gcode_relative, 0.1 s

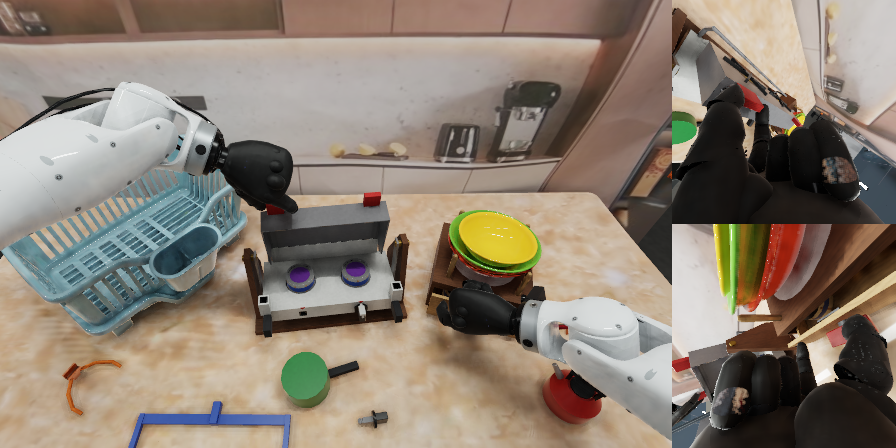R 482 -252 80, 58 -19 -79, -31 -95 0, 61, tips -24 -116 191, -19 -184 191, -10 -140 106, 3 -137 95, 18 -130 87. L 559 107 265, 15 2 -99, 13 -99 0, 27, tips -4 134 182, -3 174 179, -15 141 92, 4 140 85, 17 139 82. Camera 92 -13 692, 70 2 -71, 2 -100 -1

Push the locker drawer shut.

T1 G91 G1 X1.9 Y-0.9 Z0.2 A0.0 B0.0 C0.0 S60.4
T2 G91 G1 X0.0 Y0.0 Z0.0 A0.0 B0.0 C0.0 S0.0
